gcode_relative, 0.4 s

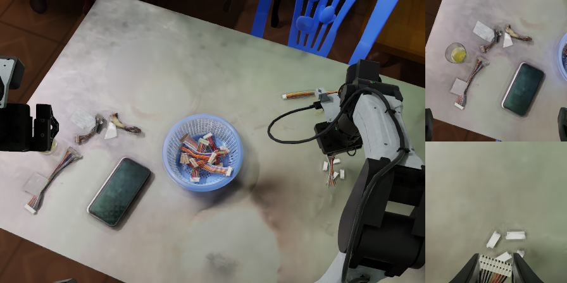R 364 -292 73, 8 0 -100, 29 -96 2, 26. L 268 273 319, 46 -1 -89, 0 -100 2, 98. Camera 0 -42 872, 42 2 -91, 4 -100 0

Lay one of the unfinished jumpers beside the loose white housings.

T1 G91 G1 X-3.1 Y-43.3 Z-6.1 A-0.4 B-1.3 C-3.8 S21.2
